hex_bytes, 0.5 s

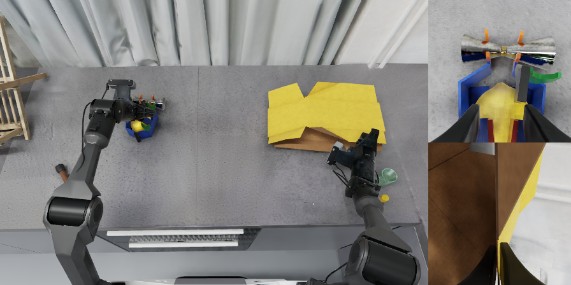R 455 766 425, 39 31 87, 2 -94 33, 3. L -256 772 525, 6 83 55, 100 -1 -9, 35. Camera 864, 0 88 47, 100 0 0

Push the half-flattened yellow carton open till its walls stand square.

8007F8806800800800FEC7F98098097FE7F8803A4B
